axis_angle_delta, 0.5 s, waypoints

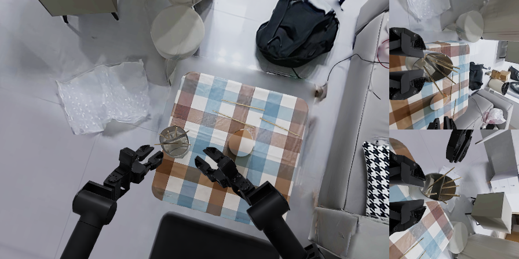R 403 187 239, 36 72 -59, 86 -50 -9, 26. L 368 365 224, 68 -31 -66, -20 -95 23, 25. Camera 289 194 1520, 15 4 -99, 28 -96 1

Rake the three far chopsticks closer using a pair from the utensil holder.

right position: 0.8 1.6 -0.5; rotation: -0.21 -0.97 -0.15 0.2; gripper: 2.5
left position: -0.5 2.8 -0.3; rotation: -0.92 -0.15 -0.37 4.7; gripper: 2.5
